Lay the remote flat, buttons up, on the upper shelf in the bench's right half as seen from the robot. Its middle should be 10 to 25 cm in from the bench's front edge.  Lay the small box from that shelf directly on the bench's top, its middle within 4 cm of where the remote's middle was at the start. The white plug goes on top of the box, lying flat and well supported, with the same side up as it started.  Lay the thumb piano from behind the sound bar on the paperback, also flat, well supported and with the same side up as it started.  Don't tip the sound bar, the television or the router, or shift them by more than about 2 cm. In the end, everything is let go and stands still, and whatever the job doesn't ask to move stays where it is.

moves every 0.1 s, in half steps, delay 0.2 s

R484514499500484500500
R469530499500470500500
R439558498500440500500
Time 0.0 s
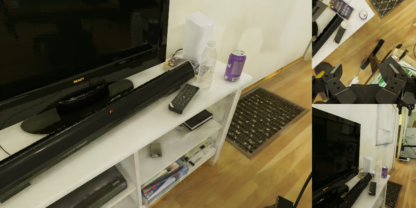C540 R580471390500600496600500500085

R414584496500414500500
R389610494502388501500
R370630494502370501500
R358642490502360501500
R352650489502354501500
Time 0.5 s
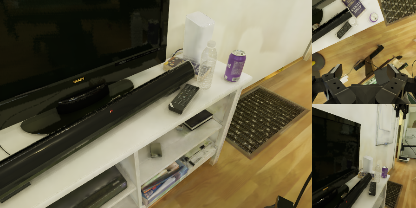C540 R569481391501600497592500539085

R350654488500350500500
R350658488500348500500
R350660488500348500500
R351664486500348500500
R351666486500348500500
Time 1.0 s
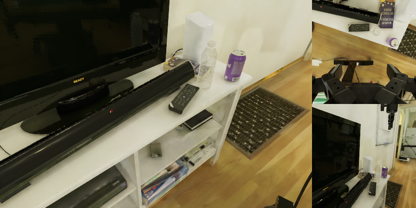C540 R548500390501600499546500589085

R350666488500348500500
R350668488500348500500
R349670489500348500500
R349672489500348500500
R351674490498348499500
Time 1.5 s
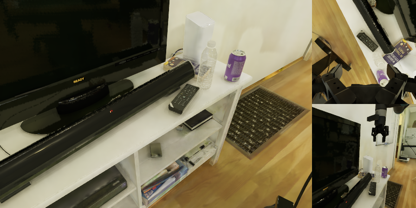C540 R523527389501600501462500592085

R352676489498348499500
R352678489498348499500
R352682489498348499500
R352684489498348499500
R353686487498348499500
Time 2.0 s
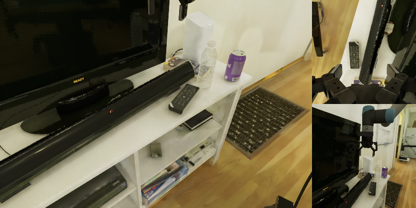C540 R500552388500600501407500538085

R355688488498350499500
R363680487498358499500
R372670488498366499500
R395642489498388499500
R416618490498408499500
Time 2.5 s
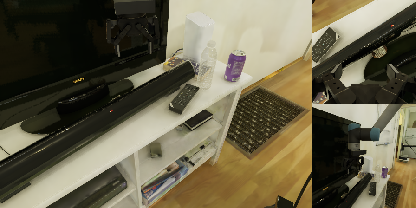C540 R480576387500600501405500469085

R443582492498438499500
R467554492498462499500
R484532495498480499500
R494520494498490499500
R499512494
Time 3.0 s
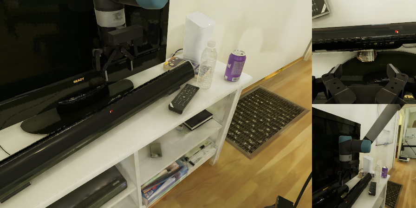C540 R468591387500600500428500431085

R502510494
R503508495
R503504495
R504502498
hold
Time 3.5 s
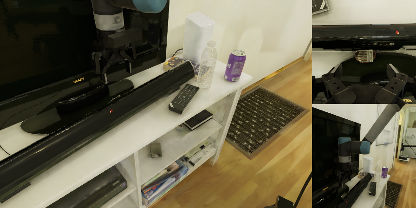C540 R468593386500600500429500429085

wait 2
R491520506502502501500
R481542514505502503500
R478572515503500502500
R480598513503496502500
R486604507500494500500
R492602502498492499500
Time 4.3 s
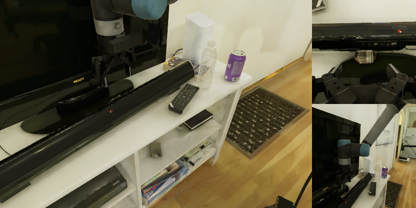C540 R466599387500600500429500429085

R494590501498494499500
R497576501
R497562501
R496550502
R496540502
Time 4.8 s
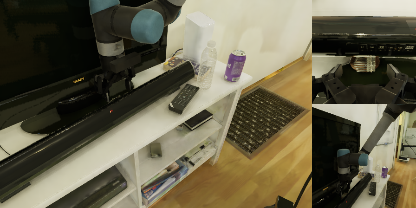C540 R466613387501600500431500427085

R495532504
R495526504
R495520504
R495514504502500501495
R495508504502500501495
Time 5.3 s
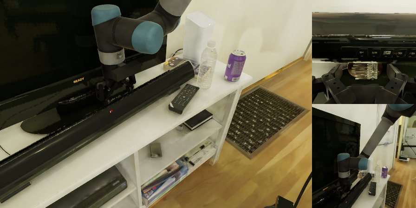C540 R466619387501600499431500427085

R495504504502500501490
R496500502502500501490
R496498502502500501490
R496496502502500501492
R496494502500500500472
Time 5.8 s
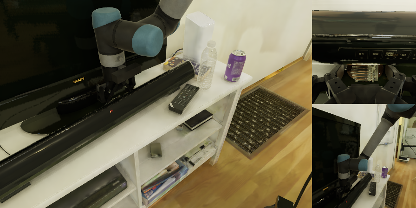C540 R466620387501600500432500427077

R499494502500500500474
R499494502500500500476
R499494502500500500477
R500490500500500500483
R500490500500500500483
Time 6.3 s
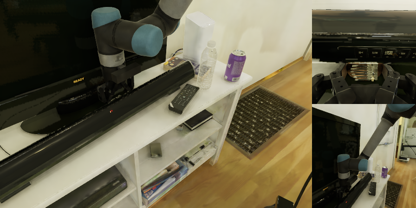C540 R466620387500600500432500427066

R499490502500500500483
R499490502
R499490502
R499490502
R499490502
R499490502
R500492500
R502494501
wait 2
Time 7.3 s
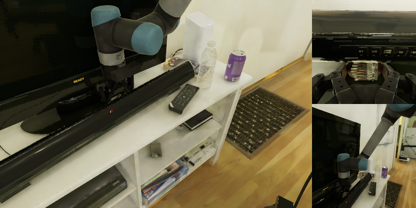C540 R465618387500600500432500427066

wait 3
R493496507501500503490
R486488515504500505490
R486460515504500505490
R486434515
R491394511
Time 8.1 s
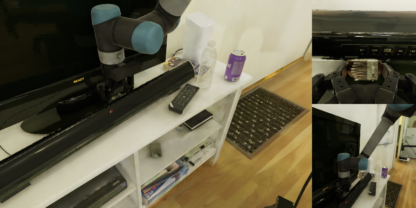C540 R465617388500600501432500427066

R496364509
R517362518500508500490
R538370530500516500490
R575398557498532499490
R609424579498548499490
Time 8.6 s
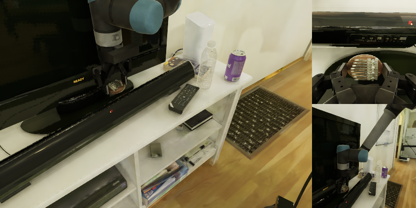C540 R465600390498600502431500428066

R638444600497560498490
R657456615497568498490
R668462623497574498490
R673466626498578499490
R675468627500584500490
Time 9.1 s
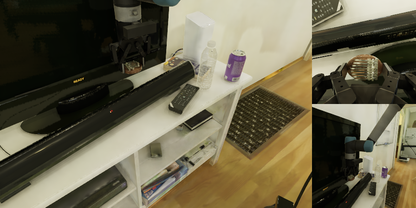C540 R483590403500600501414500449066

R677470628500588500490
R677470628503594502490
R678470629504600501490
R678470629507606500490
R678470629510610499490
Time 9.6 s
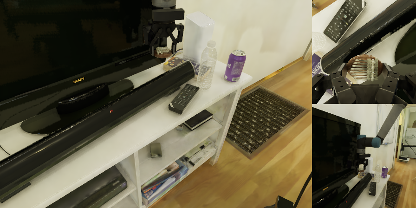C540 R510586423500600501400501492066

R661482620511604498490
R642494612509598497490
R597528597506576499490
R558558583500558500490
R512588565496534502490
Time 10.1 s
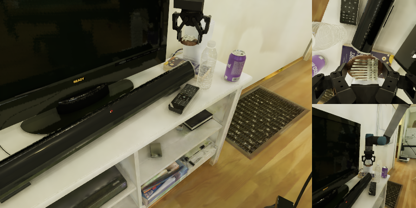C540 R532583439503600504408501540066

R480608552492516504490
R466610537492504504490
R462606528492498504490
R469592518494498506490
R476582511495498504490
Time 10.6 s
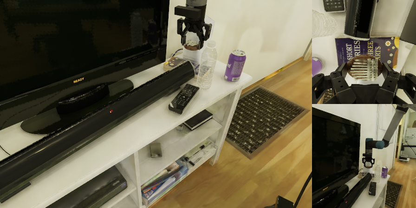C540 R534596449502600502417500555066

R482568505
R489558502
R493548500
R494540498
R496534499
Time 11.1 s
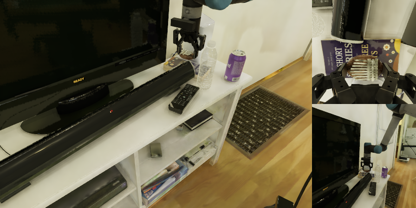C540 R531606451500600500416500555066

R497528498
R497522498
R497516498
R497512498
R497510498
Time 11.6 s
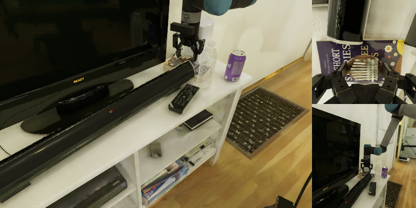C540 R531609451500600500416500555066

R497508498
R497506498
R497504498
hold
hold
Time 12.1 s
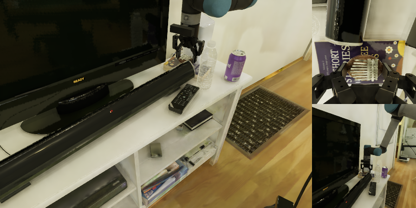C540 R531610451500600500416500555066

hold
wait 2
R502498501500500500517
R502496501500500500517
R502496501500500500517
R502496501500500500517
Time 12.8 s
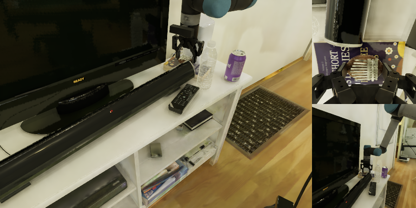C540 R531610451500600500416500555066

R502474501500500500517
R502452501
R498410492500510500500
R498374482499520502500
R495348453498550503500
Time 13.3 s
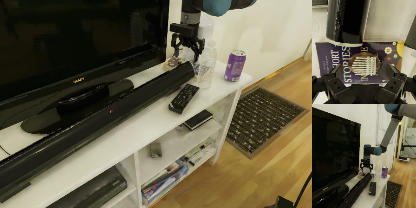C540 R531607451500600500416500555082

R491332427495576504500
R487332400494604506495
R483336384495622508495
R482356374494634513495
R480376370495642516490
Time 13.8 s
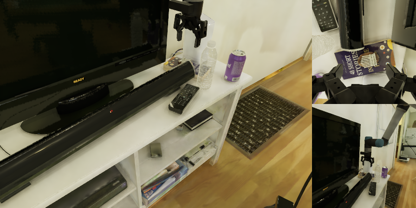C540 R530584442498600498440500580083

R477408370495644518494
R475434374498646521500
R475470378502644523500
R474498383505644525500
R475530388510642525500
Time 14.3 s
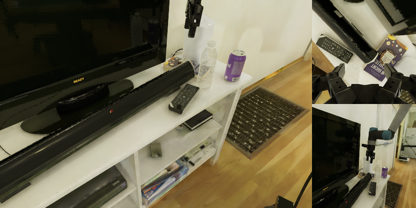C540 R526569423489599502510500599073

R475554393514642526500
R477576394518640524500
R478590395522642521500
R478598395524642518500
R481604394528644516500
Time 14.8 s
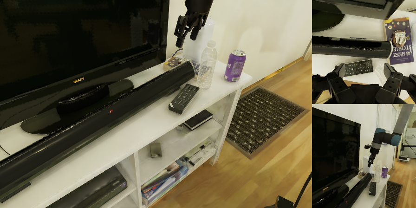C540 R522575407484597519575499567074

R482606393531646511500
R480608391534648506500
R481606394535644501500
R480602396533640498500
R483590410529622495494
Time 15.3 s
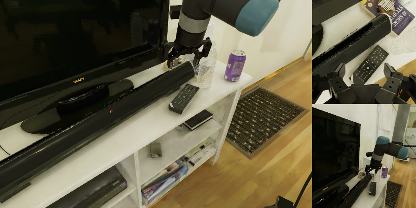C540 R520589393499593537600499505074

R485576421528604494494
R490556443520574494494
R494536462514548497490
R497520479508526498500
R499512490504512498500
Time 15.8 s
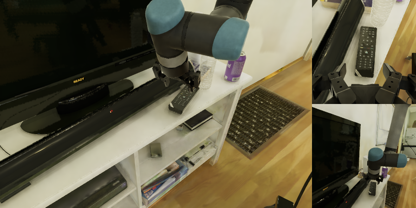C540 R517600382523588543589500454068

R502508494
R502506497
R501504498
hold
hold
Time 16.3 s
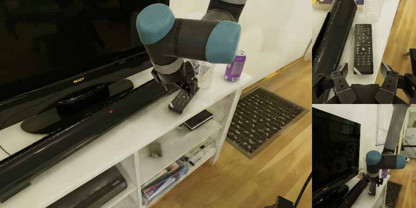C540 R517601380526587543586500449064

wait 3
R503520509506500499500
R507542519511500495500
R510560525514500493500
R512572529515500491500
R511572527514500493500
R509568523511500495500
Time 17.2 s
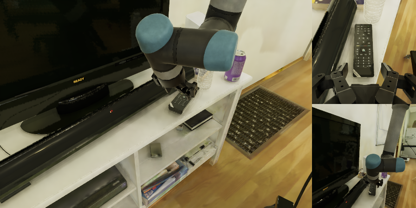C540 R518606383528584546586499449064

R508558517507500497500
R506548513
R505538511
R503532509
R503526509
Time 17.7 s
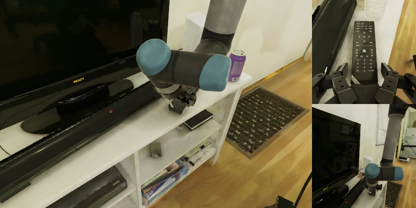C540 R519615385530581550586500450064

R503520507
R503514507
R501510506
R502504504
R501502503
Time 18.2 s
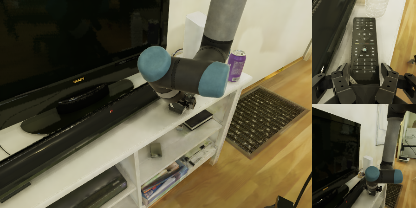C540 R520619386530581550586500450064

R501500503503500499494
R501498503503500499494
R501496503502500501471
R499494502500500500471
R500496500500500500474
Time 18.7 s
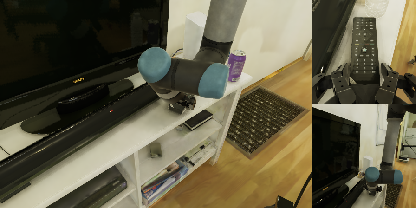C540 R520619386530581551586500450061

R500496500500500500477
R501496498500500500484
R501496498500500500484
R501496498500500500484
hold
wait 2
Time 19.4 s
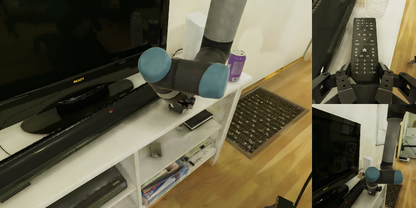C540 R520619386530581551586500450051

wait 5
R508480491
R518460480
R545448450496506502490
R569440424492510504490
R600446391488514507490
R620454368487518508490
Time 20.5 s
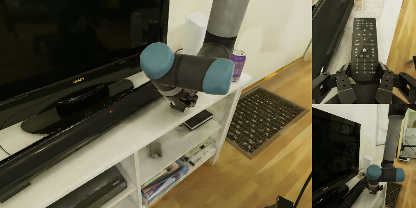C540 R523614383530581550586500449051

R629474362486516510490
R631492363486514510490
R612532387486502510490
R593568413487488508490
R566618450488470507490
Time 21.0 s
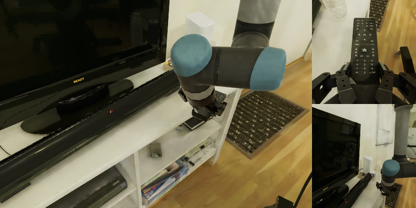C540 R541609364530586542582500442051

R548660479491454503490
R526688508494436501490
R510704528500422500490
R489704553509404497490
R474698572518388498490
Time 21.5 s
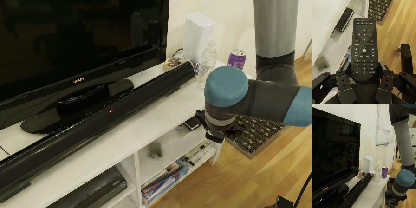C540 R548629359518589543592500461051

R459684588527376499490
R450672599535368501490
R448654597537368505490
R446642596537370510490
R454620585534388510490
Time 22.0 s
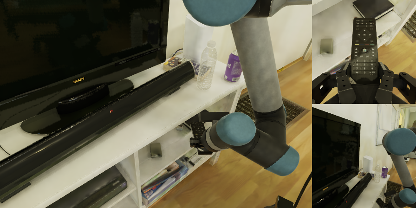C540 R541657370489584553598502518051

R461600570530404513490
R474568550522432510490
R487542530516456505490
R497522515509476504490
R501514506504488501490
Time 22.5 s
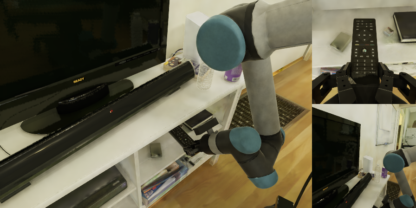C540 R534672381458575551578501563051

R504508501
R506506499
R506504499
R506504499
R503502499
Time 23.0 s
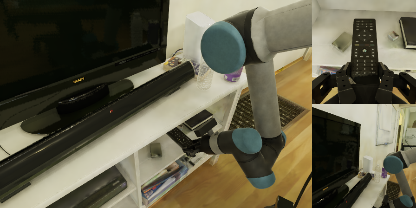C540 R534673382455574550574500567051

hold
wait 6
R490514512502500501490
R479530525
R460550550502502501490
R445566569500502500490
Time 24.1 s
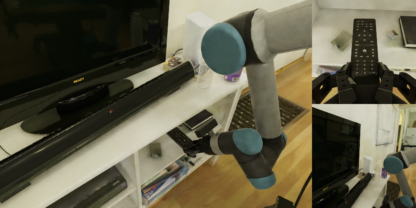C540 R534674383455574550574500567051

R436560583495502497490
R433550588493500493490
R440544580491500492490
R446538572491498492490
R456536560493498493490
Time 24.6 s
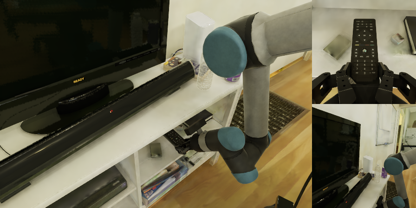C540 R525682393456576549575500566051

R464536548495498497490
R472532535
R481532526
R489530517
R492528512
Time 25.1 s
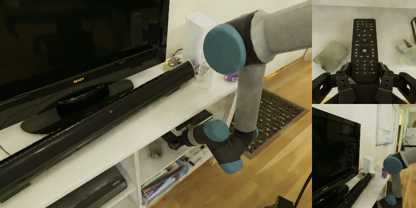C540 R519688400458578546574500567051

R497524508
R498520506
R499516504
R501512503
R502508501
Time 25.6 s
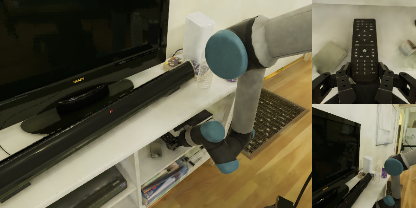C540 R518691402458578546574500567051

R503506499
R503504499
R503504499
hold
hold
